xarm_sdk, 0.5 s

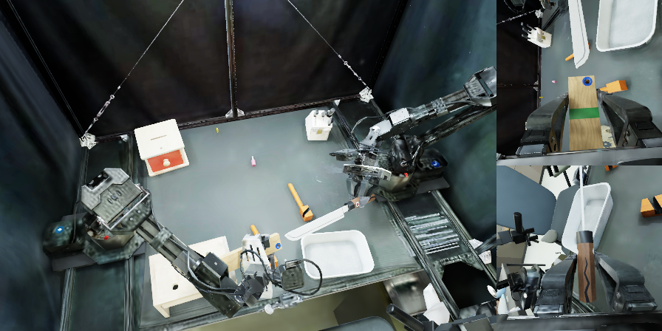R -126 -262 122, -70 50 -51, 68 27 -68, 24. L -211 34 159, 64 -55 -54, -67 -4 -74, 42. Camera -510 150 905, 60 -13 -79, -22 -97 -1
right.set_servo_cartesian([-126.2, -262.3, 122.1, -127.0, -32.0, 76.2])
right.set_gripper_position(338)
left.set_servo_cartesian([-211.3, 34.5, 159.3, -126.1, -23.3, -114.8])
left.set_gripper_position(593)

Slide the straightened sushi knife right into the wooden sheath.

right.set_servo_cartesian([-126.2, -262.4, 122.2, -127.0, -31.9, 76.1])
right.set_gripper_position(109)
left.set_servo_cartesian([-207.3, 29.8, 164.5, -125.3, -24.1, -114.5])
left.set_gripper_position(351)
